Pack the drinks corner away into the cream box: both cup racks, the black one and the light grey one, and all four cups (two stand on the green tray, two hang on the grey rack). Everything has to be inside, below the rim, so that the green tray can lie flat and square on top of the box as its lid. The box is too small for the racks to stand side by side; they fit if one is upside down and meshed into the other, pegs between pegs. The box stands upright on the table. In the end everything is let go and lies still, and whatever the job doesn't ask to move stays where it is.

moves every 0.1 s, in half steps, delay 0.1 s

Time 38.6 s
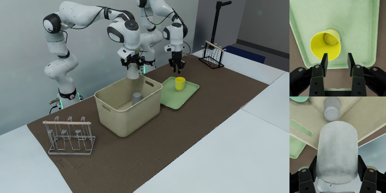C535 R481665561498591541400499497064e375597584 L560702618508599493427510568039e508595726

hold
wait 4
R508520502501498498490 L499512502
R513538506503498497490 L501526502500502500500
R526578513508498494490 L503556503500504500500
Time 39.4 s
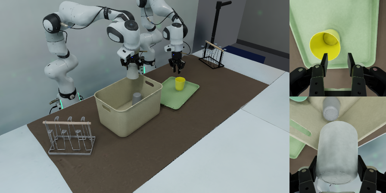C535 R481665562498591541400499497064e375597584 L559703619507600493427510568039e509595725

R539612518511498490490 L506580502498506499500
R539634517509496490490 L506590500
R536644514508496492490 L506586500
R527636507504496493490 L504564499
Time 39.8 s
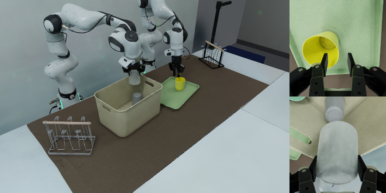C535 R483679564501589545400502498064e376597584 L560712619507600494429509570039e511595721

R522626504502496494490 L504544499
R518598501499496496490 L506522500
R518574501499494496490 L506510502
R518542501499494496490 L506504502
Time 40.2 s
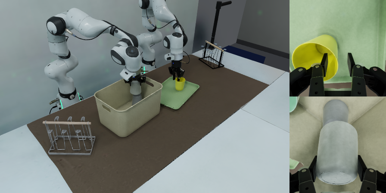C535 R484697565501588547400502499064e380598582 L560719619506600494429508570039e513596717

R520522501499494496490 L506502502
R520510501499494496490 L505502503
R520508501500494494490 L505502503
R520508501500494494490 L505502505
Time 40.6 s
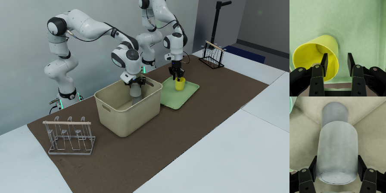C535 R484700565501588547400502498064e382599581 L560719618506600493429509570039e513596717

R520508501499496496490 L503502505
R518508501 L503498505
R515508500 L503496505
R511506499 L503496503
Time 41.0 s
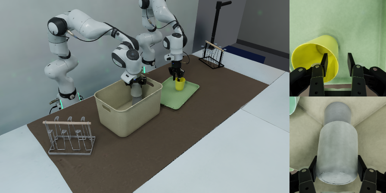C535 R485701565502589546400504497064e382599581 L560720618507600493429510570039e513596717

R507500496 L503494503
R505498495 L501496502
R503496497 L501496502
R501496498 L499498504
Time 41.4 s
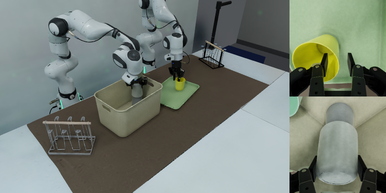C535 R486702565502589546400504496064e383599580 L560720618507599492430510570039e513596717

L499498504
hold
hold
hold
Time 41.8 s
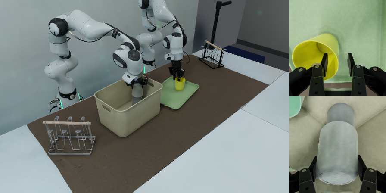C535 R487702565502589546400504497064e383600580 L560719619508599492429511570039e513596718

hold
R498498501
hold
hold
hold
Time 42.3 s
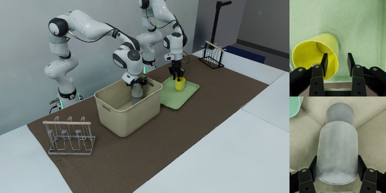C535 R486702565502589546400504497064e383600580 L560719619508599492429511570039e513596718

hold
R499506502 L498486499
R498510501499500498490 L498470499
R498526501 L496436501502496501500
R498540501 L496406499502494501500
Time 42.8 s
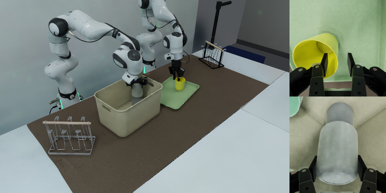C535 R486702565502588547400504496064e383600580 L560718619508599493429511570039e512596719

R498552501 L492400492500476500500
R498560501 L487410486500460500500
R498554499 L488450484499460502500
R496544499 L492488483499466502500
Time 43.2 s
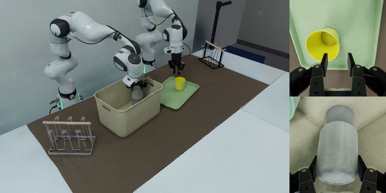C535 R487707565501588547400503496064e385600579 L559705620509599494422511561039e509595725

R496528499 L500538485501478502500
R496516499 L504574486502488501500
R496508499497500495514 L506592485502494501500
R496506499497500495508 L505598483
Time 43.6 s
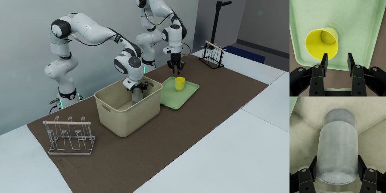C535 R487711565501588547400503496064e387601579 L559709620509599495416511552039e509595723

R496506501497500495508 L505580483
R494502500 L505558483
R492476498 L505534483
R493452496 L502518484
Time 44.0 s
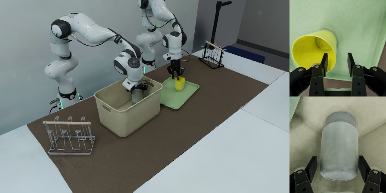C535 R487712565503589546400505496072e386601579 L559718619509600496415510552039e512596719

R491396485 L502510484
R485352477 L502508484
R478318465499498504500 L502508486
R475306454 L502508486
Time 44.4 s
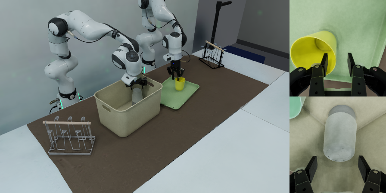C535 R486699564505588547400508495072e382599581 L559718619509600496415510552039e512596718

R446350424490484506500 L503510488
R418400394484470504500 L503508490
R387458363479454503500 L502506492
R369492345477444500500 L504502493
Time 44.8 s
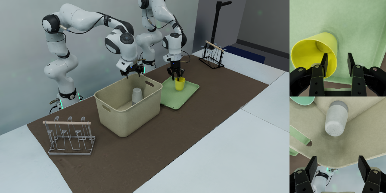C535 R479676555504589545402511486072e374597583 L559719618509599495415510552039e512596717

R357508336478438498472 L503498495
R352508339478434496472 L503496495
R349506342479434494474
R346504348479434492490
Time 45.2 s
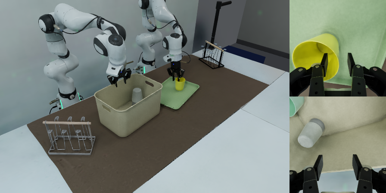C535 R461677531497594535412515454049e371596581 L559720617509599495415511551039e513596716

R343502351482434491500
R343502351482434489500
R346504348485436488500 L497500503
R346506348485436486500 L497500503
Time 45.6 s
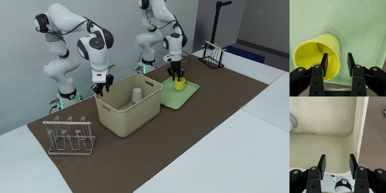C535 R440677509496596527435518426044e366596581 L559719617509599495415511551039e513596716

R346508348489436487500 L497500503
R348508348491434487500
R350510347492434490500
R356510340494436492500
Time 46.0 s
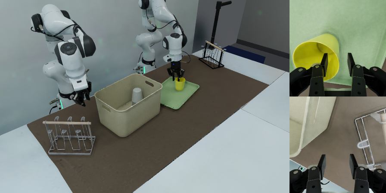C535 R418678488502597522468522408044e363596578 L559720617509599495415510552039e513596716

R382508359497448497500
R409508381498460501500
R451506421500476506500
R480502451502488507500
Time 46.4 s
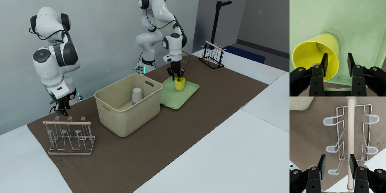C535 R400679470504598520495520402044e365597572 L559720617509599495415510552039e513596716

R495496472502496507500
R496494482502498507500
R493492488504500507500
R493494488504500507500
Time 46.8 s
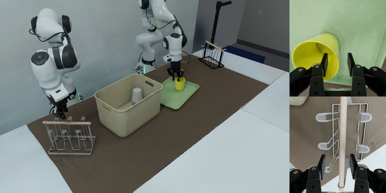C535 R399680467503598519499519402044e366598569 L559720617509599495415510552039e513596716

R493496488502500507500
R493498488
R492500492
R493500496
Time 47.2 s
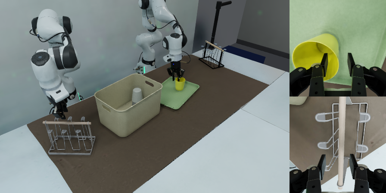C535 R399679466501598520499520402044e368599567 L559720617509599495415510552039e513596716

R494498500
R495498503
R495498503
R495498503
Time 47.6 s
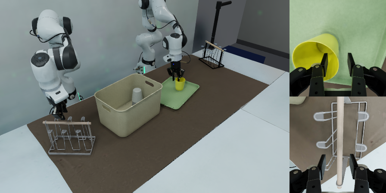C535 R399680465500598521498521402044e368600566 L559720617509599495415510552039e513596716

R497498503
R497498503
R499498504
R499498504
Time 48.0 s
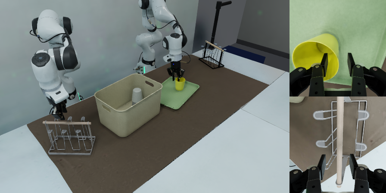C535 R398680465499598521499521402044e368599566 L559720617509599495415510552039e513596716

R499498504
R499498504
R499498504
R501500504
R501502504
R499502504
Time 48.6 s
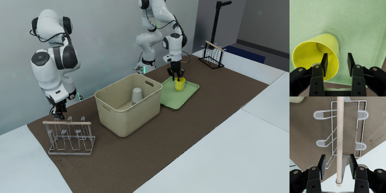C535 R398679465500598520499520402044e368599566 L559720617509599495415510552039e513596716

R499504504
R499504504
R499502504
hold
hold
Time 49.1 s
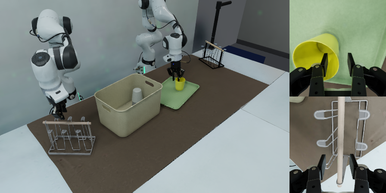C535 R398679465500598521499521402044e368599566 L559719617509599495415510552039e513596716

hold
hold
hold
hold
L500500500500500500461
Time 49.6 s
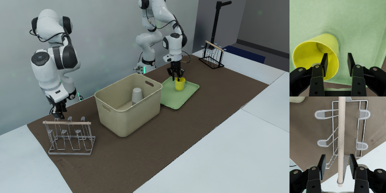C535 R398679466500598520498520402044e368599567 L559719617509599495415510552039e513596716

L500500500500500500461
L500500500500500500461
L500500500500500500476
L500500500500500500492
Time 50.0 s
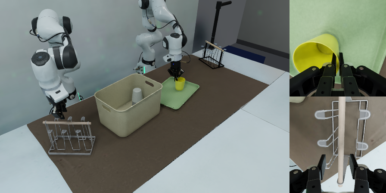C535 R398679466500598520498520402044e368599567 L559719617509599495415510552008e513596716

L499500502500500500493
L499488502500500500493
L500474500500500500493
L489434489
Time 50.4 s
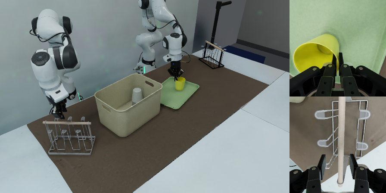C535 R398679466500598520498520402044e368599567 L559719617509599495415510552007e512596717

L478398475500502500493
L448372447498504501493
L422364426498506501493
L400370407497508503493
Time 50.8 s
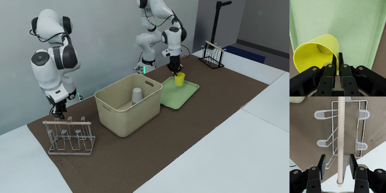C535 R398679465500598520498520402044e368599567 L556705614510599496416511553007e510595720

L391380397498510506493
L390388390498510506493
L393392387498510508493
L395396379500510508493
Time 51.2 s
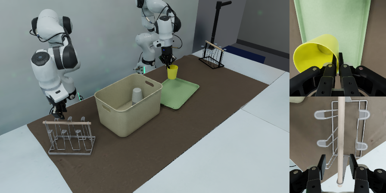C535 R398679465500598520498520402044e368599567 L539684602512599494419513557007e507595721

L396400375502510509493
L397402372502510509493
L398402368502510507493
L399420364503510505493
